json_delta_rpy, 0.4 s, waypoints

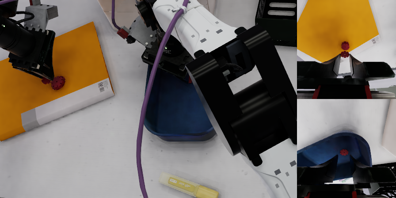R 409 -35 33, 9 22 -97, 94 -35 1, 42. L 385 297 79, 24 -7 -97, -22 -97 1, 30. Camera 4 -194 689, 43 31 -85, 14 -95 -27

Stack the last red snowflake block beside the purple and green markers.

{"right": {"position": {"x": 2.9, "y": -2.6, "z": -7.4}, "rotation": {"roll": -0.5, "pitch": 0.6, "yaw": -0.4}, "grip": 0.50}, "left": {"position": {"x": 7.6, "y": -4.1, "z": -9.8}, "rotation": {"roll": -0.3, "pitch": -1.6, "yaw": -0.4}, "grip": 0.24}}
